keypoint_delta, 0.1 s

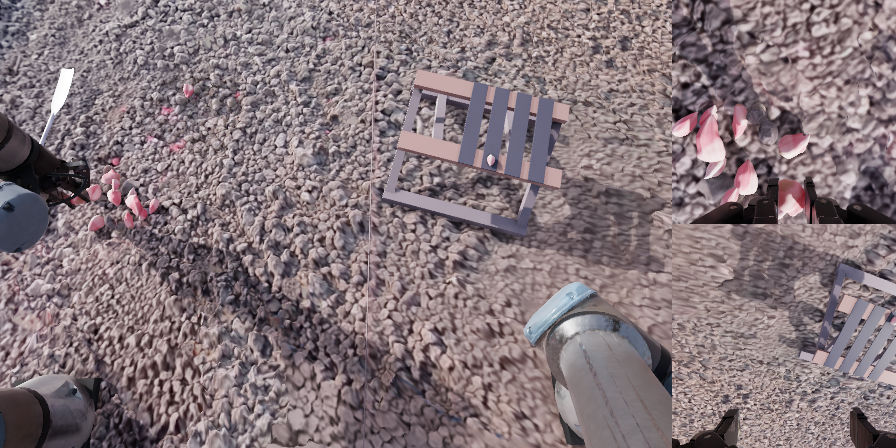R 523 346 332, -4 88 47, -100 -1 -5, 88. L -486 696 306, 0 100 -1, -88 0 -48, 22. Camera 764, 1 94 34, 100 -1 0

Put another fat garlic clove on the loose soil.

R500500500505500500496500500 L518494534519500513481500488
